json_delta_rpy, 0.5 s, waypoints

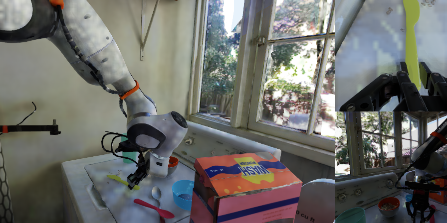R 553 137 21, -18 51 -84, 91 40 5, 20. Camera 258 -485 422, 56 81 -16, 83 -56 7

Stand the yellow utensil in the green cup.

{"arm": {"position": {"x": 3.3, "y": 19.1, "z": 99.2}, "rotation": {"roll": -4.8, "pitch": -14.9, "yaw": 23.5}, "grip": 0.00}}
